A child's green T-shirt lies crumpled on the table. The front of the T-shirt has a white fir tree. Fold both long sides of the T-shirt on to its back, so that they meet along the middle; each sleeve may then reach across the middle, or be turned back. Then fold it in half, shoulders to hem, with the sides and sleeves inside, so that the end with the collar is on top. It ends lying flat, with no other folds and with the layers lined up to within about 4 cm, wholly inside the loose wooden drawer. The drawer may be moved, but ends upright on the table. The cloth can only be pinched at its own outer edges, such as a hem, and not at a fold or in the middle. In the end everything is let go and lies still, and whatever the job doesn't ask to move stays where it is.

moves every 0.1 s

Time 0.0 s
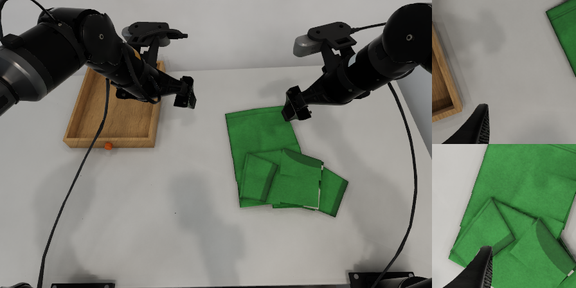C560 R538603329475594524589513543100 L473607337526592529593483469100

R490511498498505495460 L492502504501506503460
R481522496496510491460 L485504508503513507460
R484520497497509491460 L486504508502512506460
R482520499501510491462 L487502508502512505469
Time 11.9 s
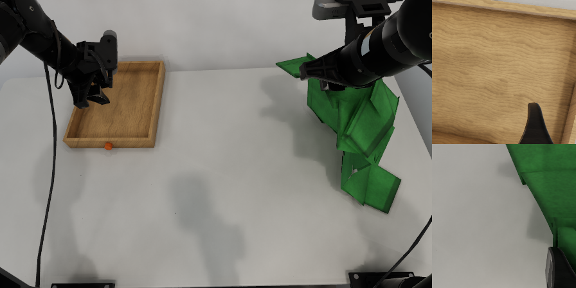C560 R542586328494590543599501512013 L433617350514597518514516402036

hold
hold
hold
hold
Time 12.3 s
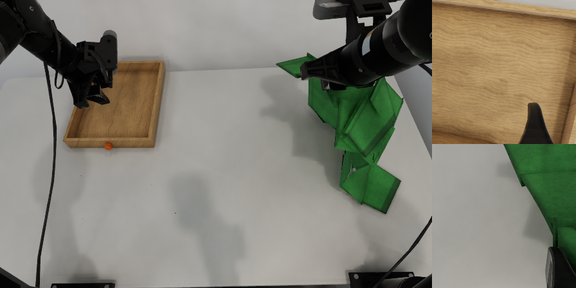C560 R542586328495590543599500512013 L433617350514597518514516402036

hold
hold
hold
hold
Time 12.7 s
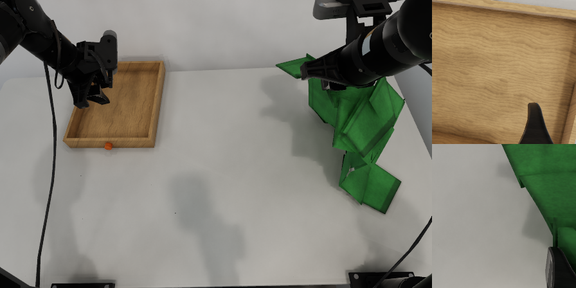C560 R542586328495590543599500512013 L433617350514597518514516402036

hold
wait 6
R485503499499500502490
R470505497499500503490
R467506497499501504490
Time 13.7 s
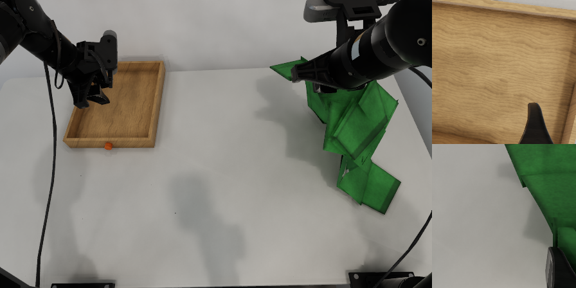C560 R537587327493590543599502512013 L433617350514597518514516402036

R463508498500501503490
R460508499500501503490
R464507500
R464510500
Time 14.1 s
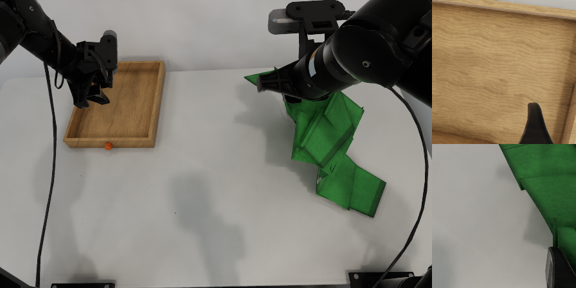C560 R525590326491590543599504512012 L433617350514597518514516402036

R463514499
R466513499
R466516499
R465519499
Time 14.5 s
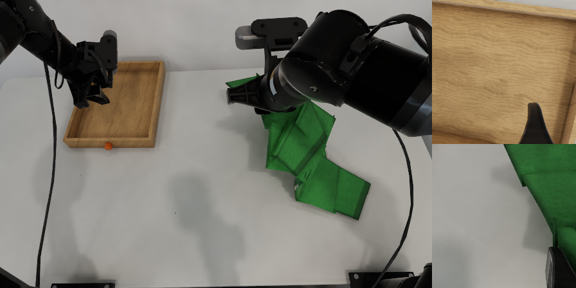C560 R514595325492590543599504511012 L433617350514597518514516402036

R469518500
R468520500
R467522499
R471520499
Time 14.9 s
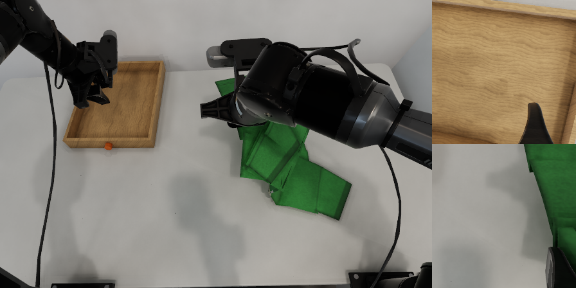C560 R504603324492590543599504511012 L433617350514597518514516402036

R471523499
R470526499
R473524499
R473527499
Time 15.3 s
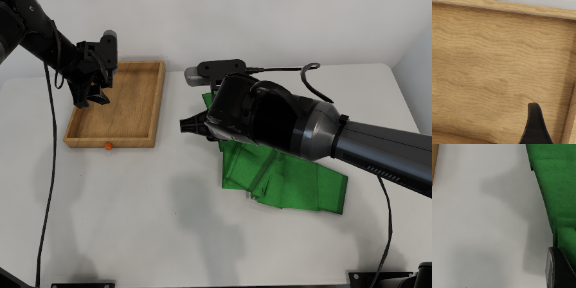C560 R496611323492590543599504511012 L433617350514597518514516402036

R472529499
R475526500
R475527499
R474529499
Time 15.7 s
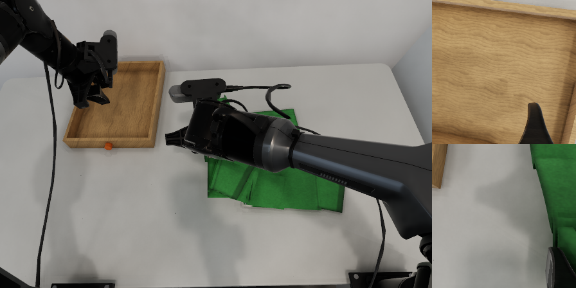C560 R488621322492590543599504511012 L433617350514597518514516402036

R476527499
R476530499
R476532499
R479529499
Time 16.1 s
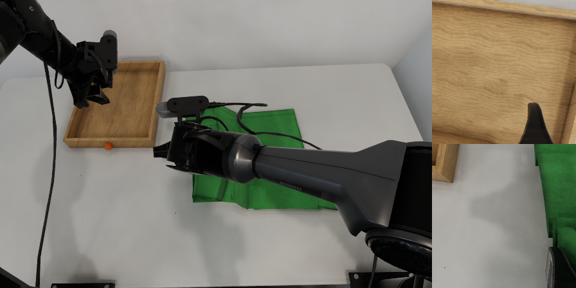C560 R480631321492590543599504511012 L433617350514597518514516402036

R479531499
R480531499
R481530499
R488521499
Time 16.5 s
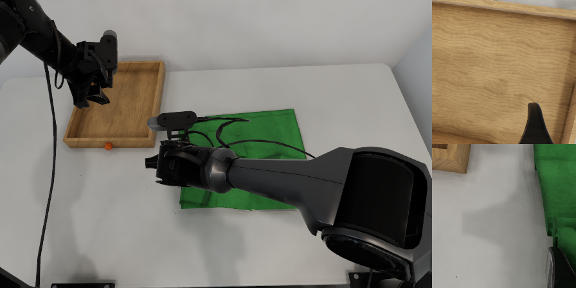C560 R474641320492590543599504511012 L433617350514597518514516402036

R490517500
R491515500
R491515500
R492514499
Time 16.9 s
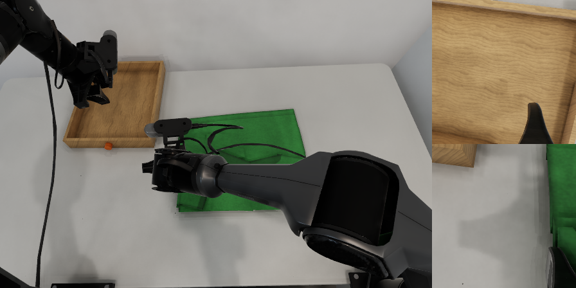C560 R471646320492590544599504511012 L433617350514597518514516402036

R494511500
R494510500
R494509500
R494509500
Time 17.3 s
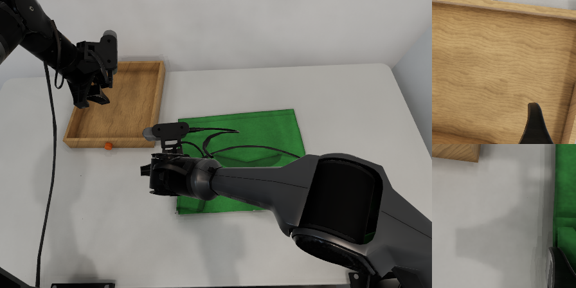C560 R470649320492590544599504511012 L433617350514597518514516402036

R494509500
R496507500
R497504500
R498502500
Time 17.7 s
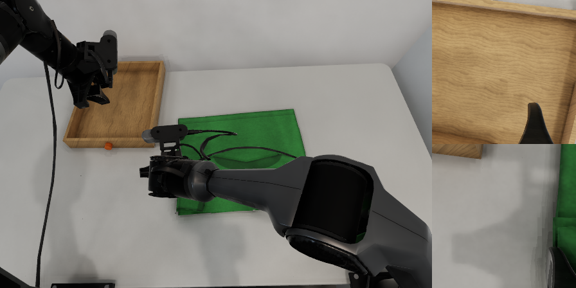C560 R469650320492590544599504511012 L433617350514597518514516402036

R498501500
R498502500
R498502500
hold
hold
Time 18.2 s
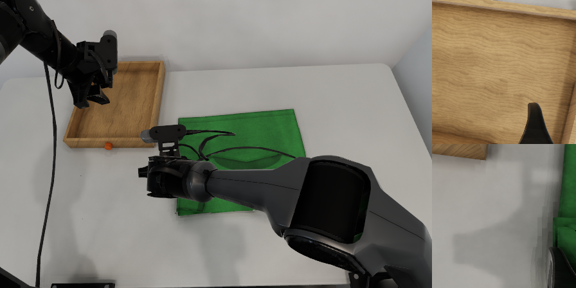C560 R468650320491589544599504511012 L433617350514597518514516402036

R502501500
R502501500
R502501500
R502501500
hold
R501501500500500500521
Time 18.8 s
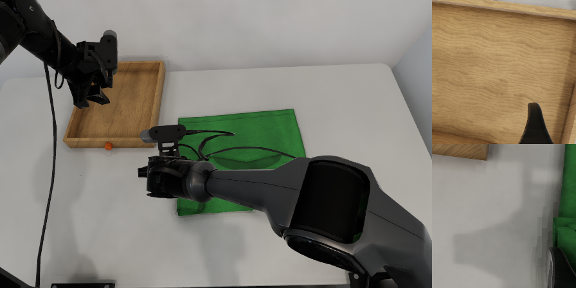C560 R468650320491589544599504511015 L433617350514597518514516402036

R501501500500500500521
R501500500500500500515
hold
hold
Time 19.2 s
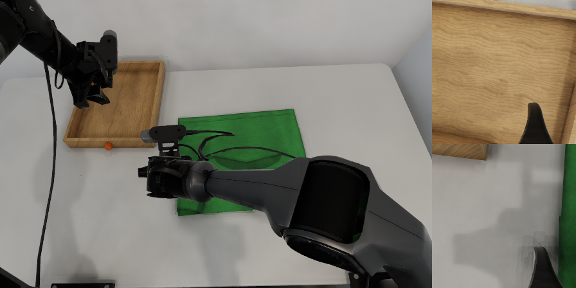C560 R468651320491589544599504511031 L433617350514597518514516402036

hold
hold
R504486501500499499500
R507471502499497498500
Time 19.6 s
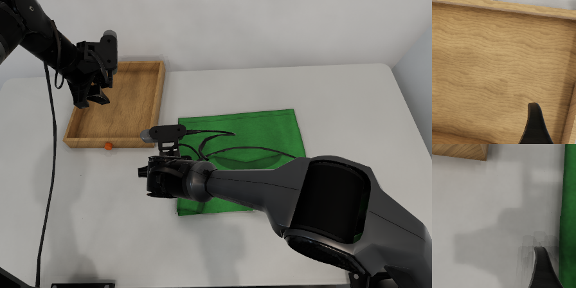C560 R468649320491589544599504512031 L433617350514597518514516402036

R508459502499496497500
R516460511498493494500
R522466520497489492500
R522475522496489492500
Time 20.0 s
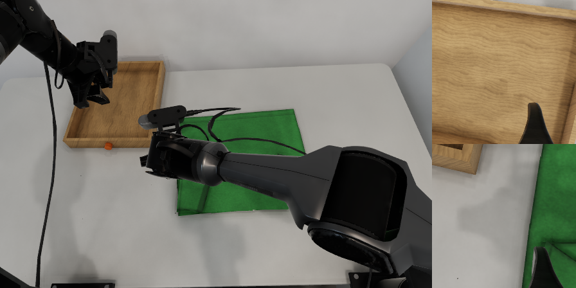C560 R473639324494591541598497521031 L433617350514597518514516402036

R525484525495487491500
R527489526495485490500
R521492521496487492500
R523493522496486493500
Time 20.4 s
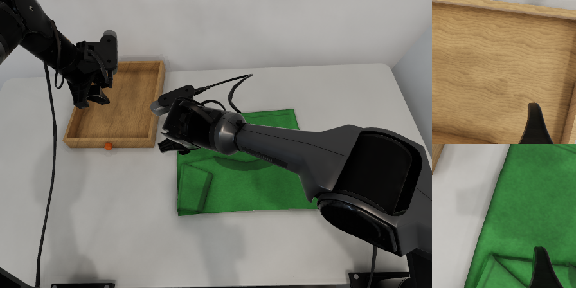C560 R482637332500593536592487536031 L433617350514597518514516402036

R525493524495484493500
R520494519495486495500
R523493521495485495500
R526494522494483495500
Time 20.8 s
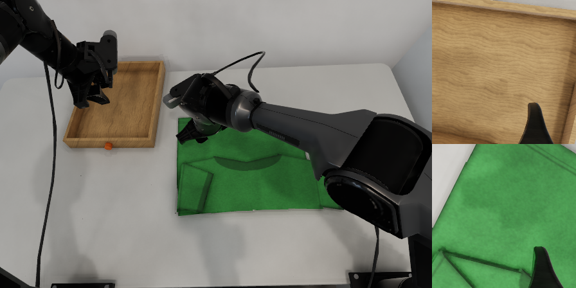C560 R491637338502595530584482551031 L433617350514597518514516402036

R519494517495486497500
R523494519495485497500
R526495520494483497500
R519496515495485498500
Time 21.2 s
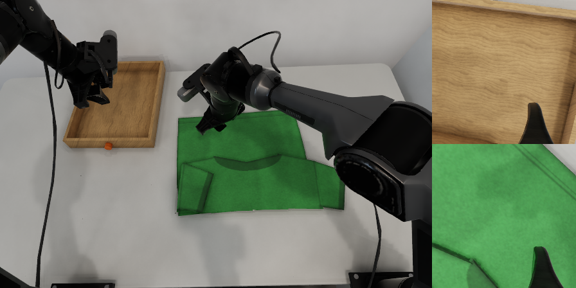C560 R500636345502597525572481567031 L433617350514597518514516402036

R519497515496486499500 L513507505499501500500
R519498514496486499500 L525514509
R520498514495484499500 L533519512498502500500
R523498515495484500500 L538520512497501500500
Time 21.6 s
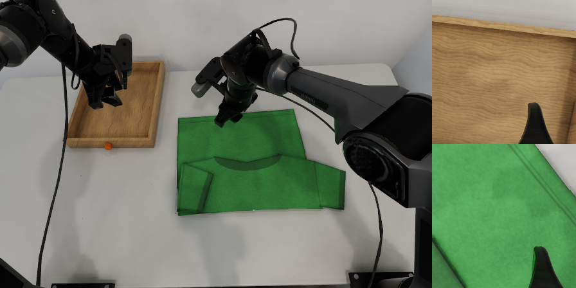C560 R507636349501598521560483578031 L440622352515598514512513402036

R524498515495484500500 L538519513498501501500
R523498514496484501500 L536518513
R522498513496483501500 L537519512499500501500
R522498513497482502500 L537519512499500501500
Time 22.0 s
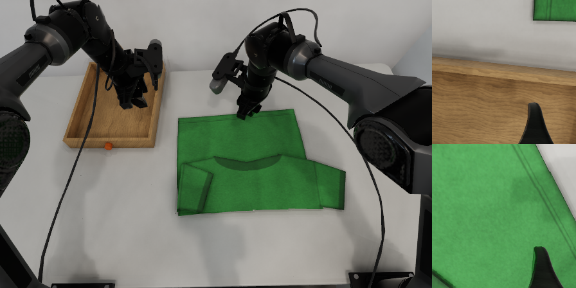C560 R516636354499599516545486588031 L453628355515598511510509401036

R522498513497483502500 L537518511499501501500
R522498512497483503500 L538518509
R522498512497483503500 L538518507499501501500
R521498511498483503500 L538518506
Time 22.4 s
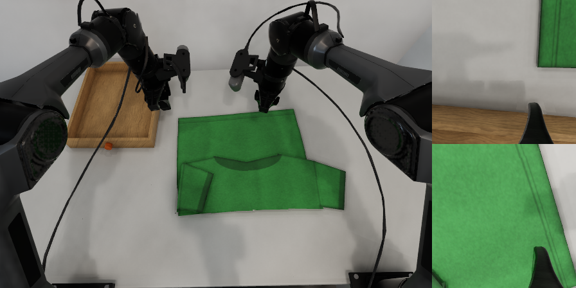C560 R525636358495599512527490596031 L465635357515599508508507401036

R523498511498482504500 L525512505
R523498511499482504500 L512505502
R521497510499484504500 L503500503
R512497507500489504500 L500498504
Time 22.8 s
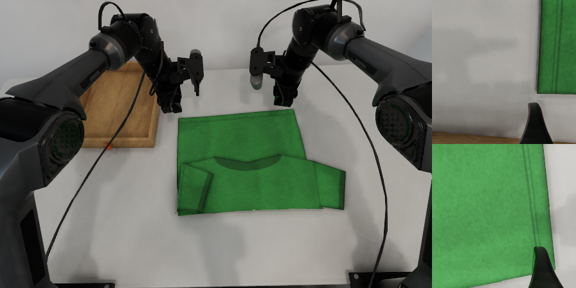C560 R533636361491599509510492599031 L470637357515599507508506400036

R508497505500491504500 L499498504
R507497505500492504500 L499499503
R507497505500492504500 L499500502
R508497505500493503500 L500499502
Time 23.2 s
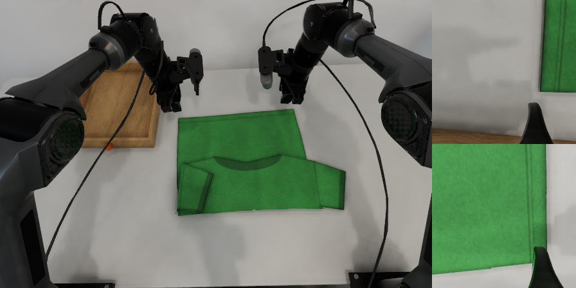C560 R536636362488599508501492600031 L470637358514599508508507401036

R506498504500494503500
R505498504500494503500
R505498504500494504500
R504497504500495504500
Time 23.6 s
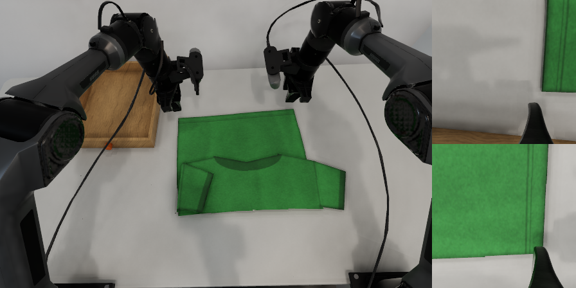C560 R539636363487599507494492600031 L470637358514599508509507401036

R502497503500497503500
R499497502
R497497501
R497497501
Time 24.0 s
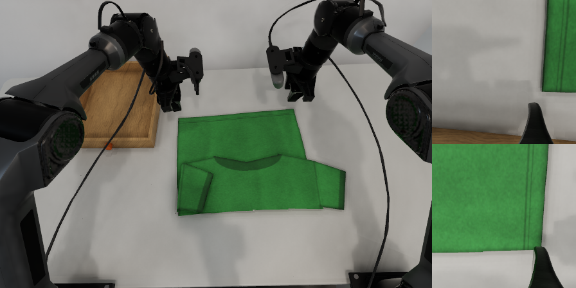C560 R540636363486599507493492599031 L470637358514599508509507401036

R497497501
R498498501
hold
hold
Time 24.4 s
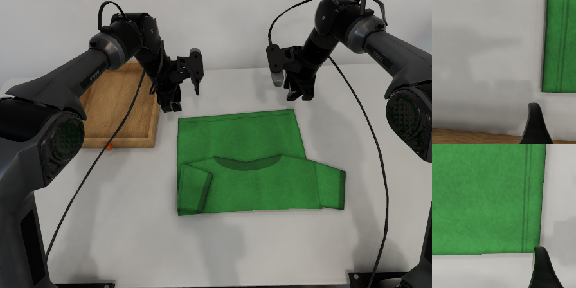C560 R539636364484599507493492599031 L470637358514599508508507401036

hold
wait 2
R499514500 L505514501
R498526500499500500500 L509526501
R498533500 L511533501
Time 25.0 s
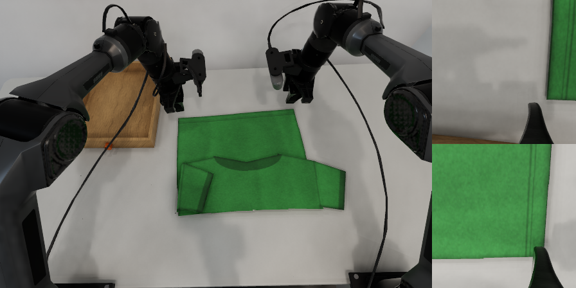C560 R539639363484599505492494600031 L472640359514598510508509401036

R498533500 L509535499
R498528500 L506531499
R497522501500500500500 L504525499
R497518501 L504521499
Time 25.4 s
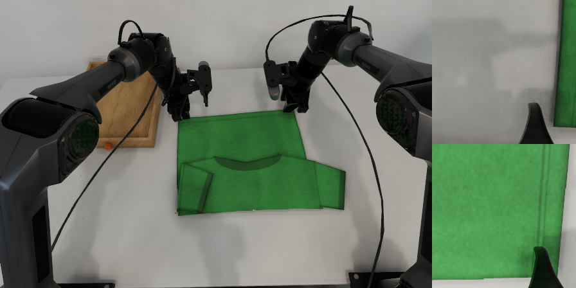C560 R539648363484599504493495600031 L474648359514599510508509401036

R497513500 L503517498
R498511501 L502515498
R498510500 L501515497
R498512500 L501515497
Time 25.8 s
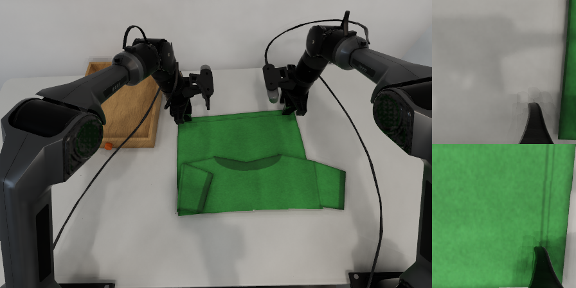C560 R539651363484599504493495600031 L474651360514599510508509401036

R498513499 L501516497
R498513499 L501516497
R498509499 L501513497
R498506500 L501510497
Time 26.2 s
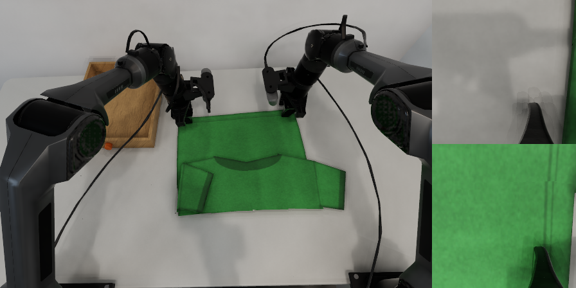C560 R539653363484599504493495600031 L475654360514599510508509401036

R498506499 L500507496
R499506499 L500507496
R499506499 L500508496
R499506499 L500507496
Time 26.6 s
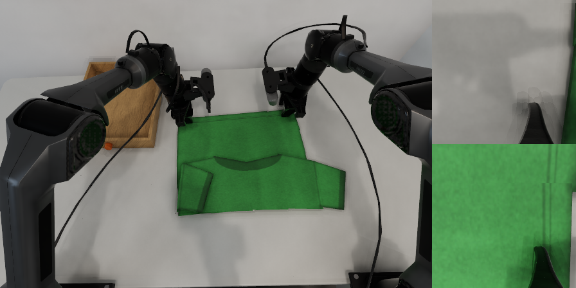C560 R539653363484599504493495600031 L475654360514599510508509401036

R499505499 L500507496
R500505499 L500506496
R500505499 L500506496
R500504499 L500506496
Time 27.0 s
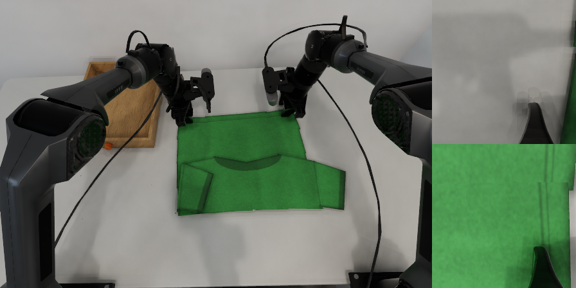C560 R539653364484599505493494600032 L475654360514598510509509401036

R500504499 L500505497
R500504499 L500505497
R500504499 L500505497
R500504499 L500504497
R500504499 L500504497
R500504499 L500504497
R500504499 L500504497
R500504499 L500504497
R500504499 L500504497
R500504499 L500504497
R500504499 L500504497
R500504499 L500504497
R500504499500499499468 L500504497498500500465
R500504499500499499468 L499504497498500500465
R500504501500500499482 L499503502500500500479
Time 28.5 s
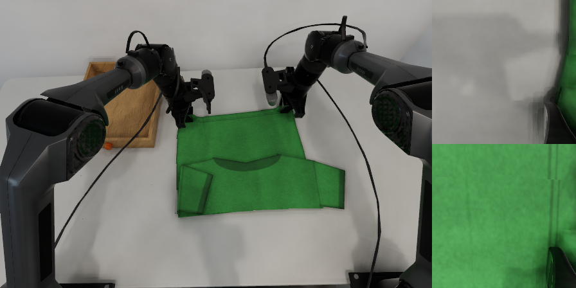C560 R539653364484598506493492599012 L475654358515599508508506401014

R501504497498500499489 L499503504501500501486
R501504497498500499489 L499503504501500501487
R501503497498500499489 L499503504501500500487
R501503497 L499503504
R501503498 L499503504
R501503498 L499503504
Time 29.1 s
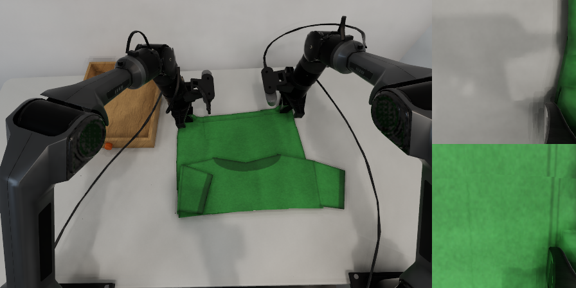C560 R538653364484598506493492599012 L475654358515599508508507401014

R501502498 L498503504
R501502498 L499503504
R501503498 L499503504
R501502499 L499503504
R501502499 L498503504
R501502498 L499503504
R501502498 L499503504
R501503498 L499503504
R501503498 L499503504
R501502499 L499503504
R500481502506500501490 L496482508508500501490
R499460506513501501490 L494461513515500501490
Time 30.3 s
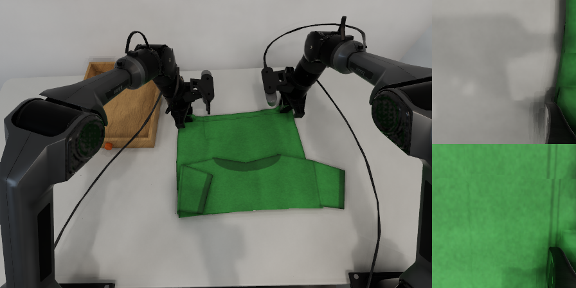C560 R539653363484598507493492599012 L475654358514599509507508401013

R499441508518501501490 L494442516521501502490
R497423515524502502490 L496423521525501501489
R496435517520502502490 L499432523521501500489
R498435517519503503490 L500429525522501499489
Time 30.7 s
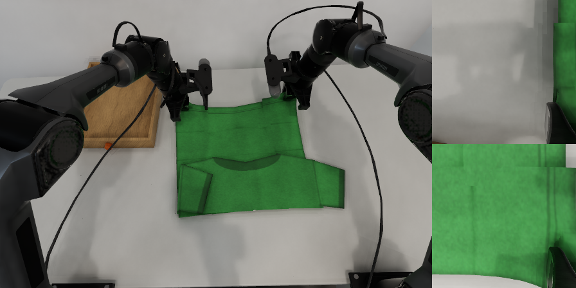C560 R538638365484596522493477597012 L474642360512596524505523403012

R500431516519503502490 L500425524522501500490
R501420517520503502490 L501414527525501500490
R501434515516503502490 L501428523521501499490
R501432516516503503490 L502424525522501498490
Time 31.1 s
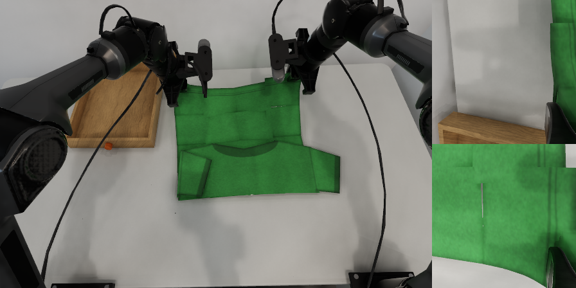C560 R539624368485593535495464593012 L474628364512592537502537407012

R502425515515503503490 L503418526524501498490
R501436511512502502490 L502428522521501498490
R502429511513502502490 L502421523523501498490
R503424511515503502490 L502414524524501498490
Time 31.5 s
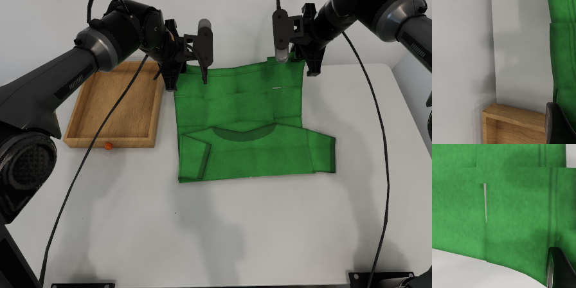C560 R539610372485589543496456590012 L475615369513586549500550413012

R502436508513503502490 L501425520521500498490
R503429508515503502490 L501418520522501497490
R503423508518503502490 L500413521524501497490
R502434506515502502490 L500424517521501497490
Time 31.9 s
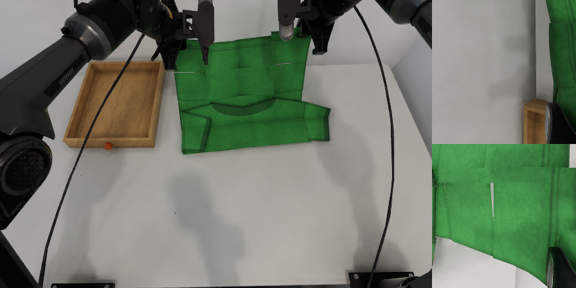C560 R540596376487584553498447585012 L477601375514578561499562421012

R503428506518502503490 L500417517523501498490
R503422507520503502490 L500410519525502498490
R503433505517502502490 L499422515521502498490
R503426504519503502490 L499418515522502498490
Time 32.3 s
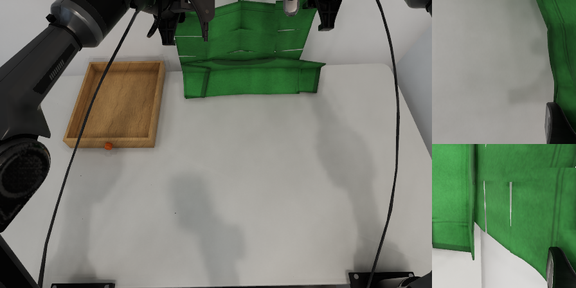C560 R541583379488576564499436577012 L478586380516568572498573432012

R504421505521503502490 L499413516525502498490
R503432502518502502490 L497426512522501498490
R504428502519502502490 L498423513523501498490
R505424504521502502490 L499418515526501498490
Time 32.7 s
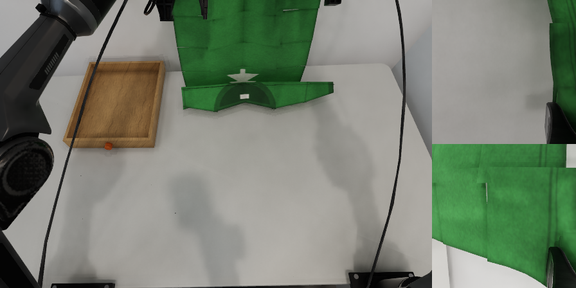C560 R541568383489566574499425566012 L480573386519556581497583444012

R504434502518502502490 L498425511523501498490
R505433503518502502490 L498421510526501497490
R505432506520502502490 L498420512528501497490
R506427507523501502490 L498414515532501497490
